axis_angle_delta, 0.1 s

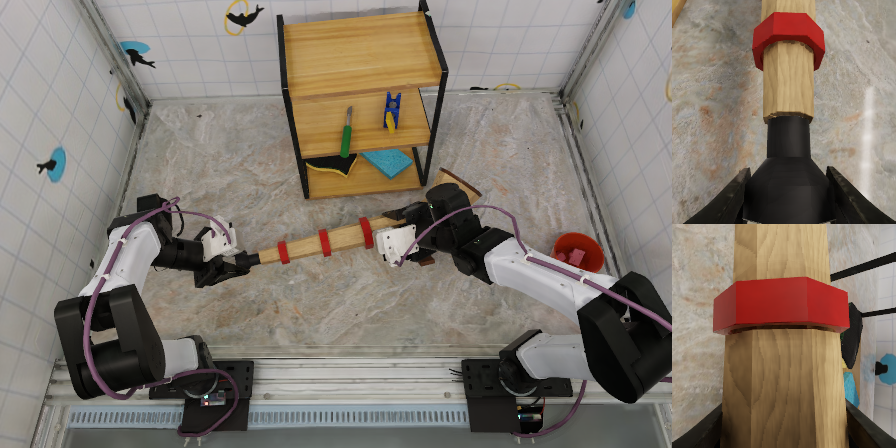R 278 -73 123, 49 62 -61, 68 17 71, 54. L 208 226 114, 16 -73 -67, -97 -23 2, 40. Camera -179 5 951, 49 3 -87, 0 -100 -4

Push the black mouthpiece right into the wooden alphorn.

right position: 0.0 0.0 0.0; gripper: 4.1
left position: 0.0 0.0 0.0; gripper: 3.7
